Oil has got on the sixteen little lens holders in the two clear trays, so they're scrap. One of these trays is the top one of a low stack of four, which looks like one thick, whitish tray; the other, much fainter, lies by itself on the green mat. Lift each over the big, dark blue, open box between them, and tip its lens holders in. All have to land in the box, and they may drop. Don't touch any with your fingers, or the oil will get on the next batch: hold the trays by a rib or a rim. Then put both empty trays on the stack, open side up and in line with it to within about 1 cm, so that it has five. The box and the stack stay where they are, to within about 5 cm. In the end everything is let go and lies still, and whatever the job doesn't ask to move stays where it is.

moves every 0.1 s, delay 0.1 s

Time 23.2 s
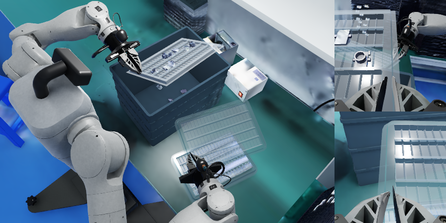C559 R524740349470550581593498535009e476694256 L479693406564533430431483429010e363699451

R500547467485495495492 L492496493478498507490
R498541472487495496492e510484497 L495496503477495509490
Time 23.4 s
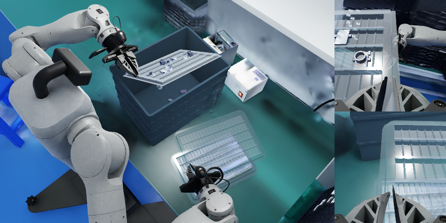C559 R524751342470561574592497539009e477692255 L477691403562524425431471434010e361701449

R497535477489496498492e511484498 L497496509476494509490e482495492
R497529485493497499492 L500495515476493508490e482492494
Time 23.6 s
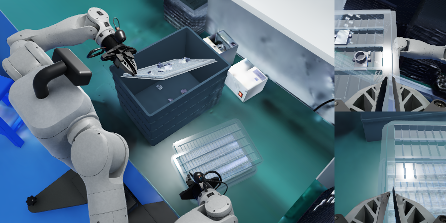C559 R524758337470568567590498543009e479689255 L476689403563514423434456439010e359702447

R499522494 L501496518477493509490
R500511498 L503492521476492507490
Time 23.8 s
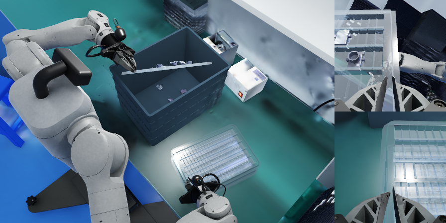C559 R523764334469570564590499544009e480688255 L476686406565504424439443445010e356701445

R501504498 L504491524476492505490
R502501499 L504490527476493504490
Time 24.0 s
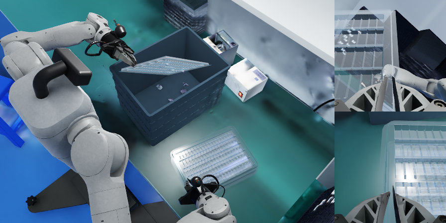C559 R523765334469570564590499544009e481688255 L476683410569493428443432453010e354702443

R502501499e504494500 L504489529475494503490e492499494
Re504493500 L504489531475494502490e493499495
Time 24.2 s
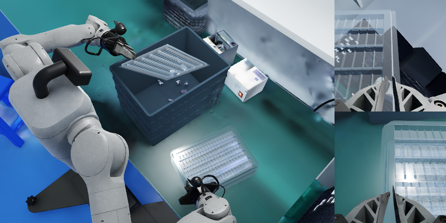C559 R523765334469570564590499544009e481687255 L477680415572481433446424463010e353704441

R500501498 L503490532476494502490
L501489533476494501490
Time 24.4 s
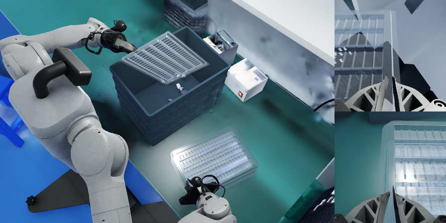C559 R523766334469570564590499544009e482686255 L477676421574469440447419476010e352704440

L500489534475495500490
L499492534475495499490
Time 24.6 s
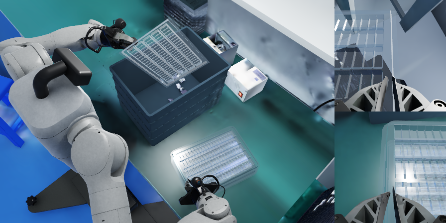C559 R523766334469570564590499544009e482686255 L477672428575458449446417488010e351705439

L499493534475495498490
L497495532476496498490
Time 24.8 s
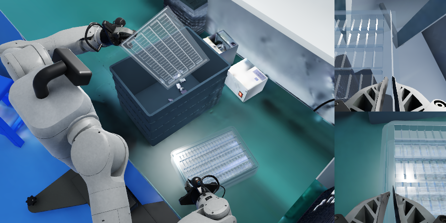C559 R523766334469570564590499544009e482686255 L476669435575448460444417502010e351707437

L496497530477497498490
L496499528478497498490
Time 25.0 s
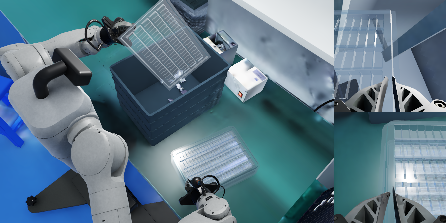C559 R523766334469570564590499544009e482686255 L475666441574440471441421514010e351709435

L495500525480497498490
L495502519483498498490
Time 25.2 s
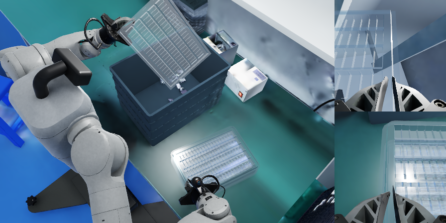C559 R523766334469570564590499544009e482686255 L473665447573434482438425524010e350710433

L496503515487499499490
L499504508493500500490
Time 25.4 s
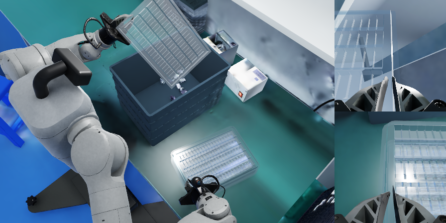C559 R523766334469570564590499544009e482686255 L472665450571430490436430532010e350712431

L501505502497500501490
L501505500
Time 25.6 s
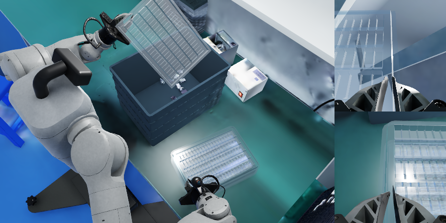C559 R523766334469570564590499544009e482686255 L472665452570429493435432534010e350712431

L501504500
L501504501
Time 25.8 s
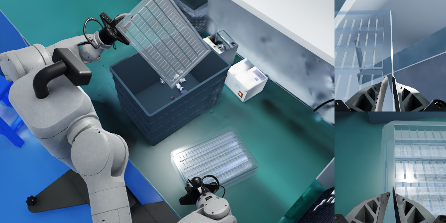C559 R523766334469570564590499544009e482686255 L472665451570429493435432534010e350712431

L501504501
L501503500
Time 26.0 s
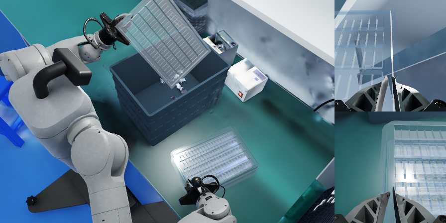C559 R523766334469570564590499544009e482686255 L472665452570429494435432535010e350712431

L501502500
hold
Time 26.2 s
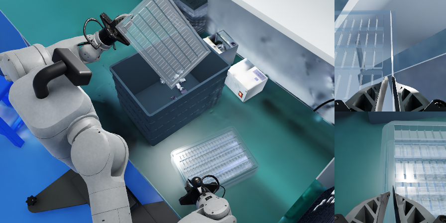C559 R523766334469570564590499544009e482686255 L472665452571430494436432535010e350712431

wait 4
R500504500 L503499495508500499490
R500508500 L505498490515500498490
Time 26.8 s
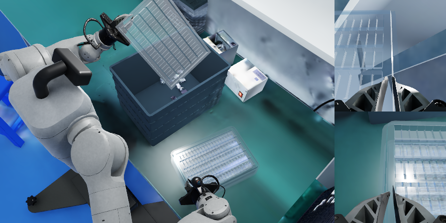C559 R523766334469570564590499544009e482686255 L472666451571430492436431533010e350712431

R499512499500500499492 L507494486519501496490
R500515499 L508492481522501496490
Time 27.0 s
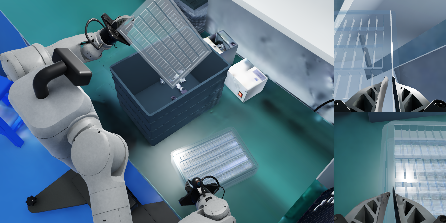C559 R524768334470570564590499544009e483686255 L473666448571431483435428525010e352713432

R499514500 L510491477524501495490
R499512500 L512491474524502495490
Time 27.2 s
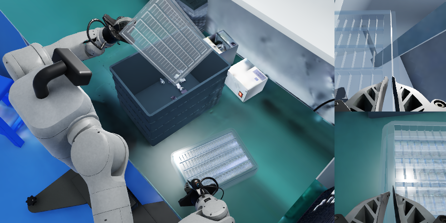C559 R523771334470570564590498544009e483687256 L475665444569434471434426513010e356714434

R500508500 L514491471524502495490
R500506500 L515491469525502495490
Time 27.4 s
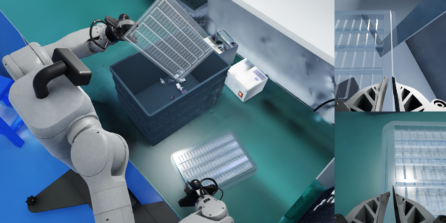C559 R523773334470570564590498544009e484687256 L478664438567438459433426500010e360715437

R500503500500500500522 L516492466525502495490
R499501499500500500522 L517493465524502495490
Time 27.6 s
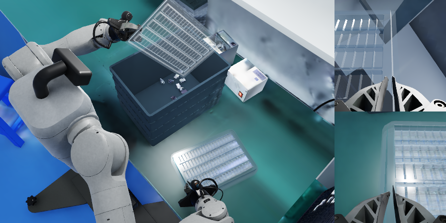C559 R523774334470570564590498544014e485687256 L483663429565448445430430484010e367715441

R499501499500499500516 L518496462524503495490
R500501500 L519498460525503495490
